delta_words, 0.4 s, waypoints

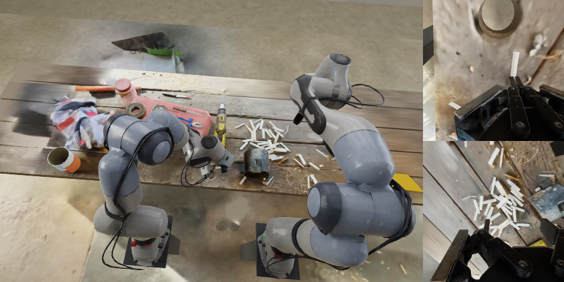R 422 861 567, -1 100 -1, -62 -1 -78, 78. L 99 1184 455, 26 96 6, -23 0 97, 5. Camera 1200, 2 89 46, 100 -2 0

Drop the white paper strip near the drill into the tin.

R right 0 close 1 L left 25 up 48 near 14 tipnear 5 ccw 6 tipleft 14 close 5
